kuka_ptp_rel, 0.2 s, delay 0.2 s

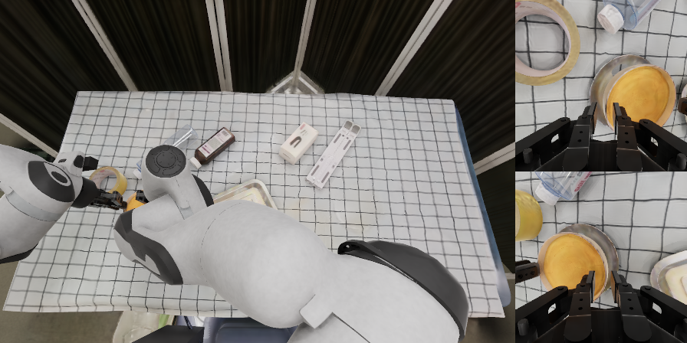R joints 37 32 13 -112 14 156 -12, 427 268 92, -1 31 -95, 3 -95 -31, 20. L joints 11 12 14 -140 -32 140 4, 421 398 81, 1 -32 -95, 4 -95 32, 20. Camera 235 3 863, 37 0 -93, 4 -100 1

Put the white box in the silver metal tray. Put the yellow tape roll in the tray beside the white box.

R: PTP_REL {A1 -0.76, A2 -0.95, A3 -0.94, A4 -0.58, A5 -0.43, A6 -0.84, A7 0.49}
R: GRIP(33.2)
L: PTP_REL {A1 -0.03, A2 0.75, A3 0.26, A4 1.83, A5 2.26, A6 0.18, A7 -1.43}
L: GRIP(30.2)
